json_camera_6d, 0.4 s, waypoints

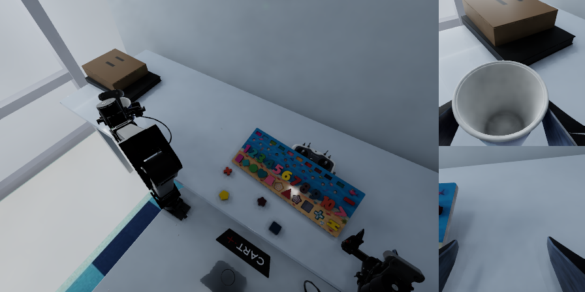R 465 286 598, 60 -48 64, 78 53 -33, 88. L -387 -152 813, -34 -51 79, 93 -29 21, 70. Camera 714, 1 -58 -81
{"right": {"position": [0.465, 0.286, 0.598], "rotation": [0.182, -0.696, -0.695, 0.782, 0.530, -0.326], "gripper": 0.088}, "left": {"position": [-0.387, -0.152, 0.813], "rotation": [-0.124, -0.810, -0.573, 0.932, -0.294, 0.214], "gripper": 0.070}}

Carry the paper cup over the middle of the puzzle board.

{"right": {"position": [0.465, 0.285, 0.596], "rotation": [0.179, -0.694, -0.697, 0.784, 0.529, -0.325], "gripper": 0.088}, "left": {"position": [-0.226, -0.186, 0.793], "rotation": [0.061, -0.830, -0.554, 0.986, 0.138, -0.097], "gripper": 0.066}}
